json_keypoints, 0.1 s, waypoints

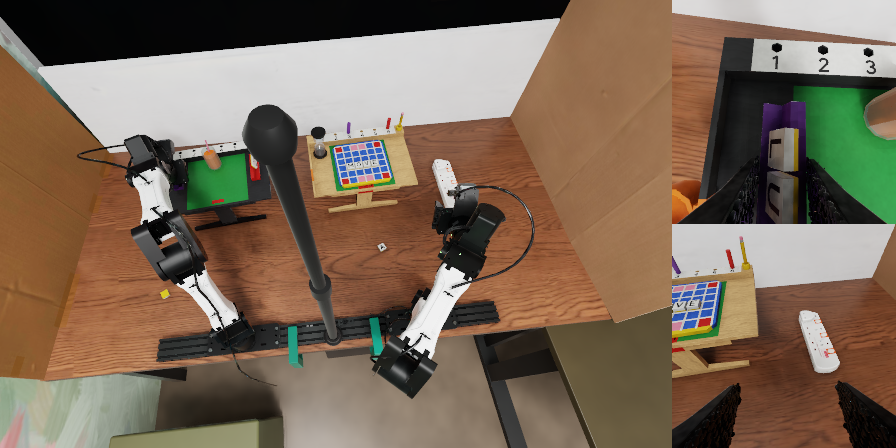R 244 -343 250, 90 -12 -41, -12 -99 1, 62. L 485 428 192, 63 6 -77, 9 -100 0, 27. Camera -194 -10 1011, 48 -3 -88, -10 -99 -2
{"right": {"points": [136.2, -329.1, 299.3, 249.5, -302.4, 249.1, 239.5, -383.7, 250.0]}, "left": {"points": [409.2, 420.5, 284.9, 487.5, 404.4, 192.3, 483.1, 451.5, 192.5]}}

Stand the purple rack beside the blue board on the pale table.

{"right": {"points": [136.6, -330.6, 300.7, 249.5, -302.4, 250.1, 240.0, -384.2, 250.4]}, "left": {"points": [377.5, 346.8, 312.6, 455.5, 338.1, 220.1, 451.6, 374.1, 220.5]}}
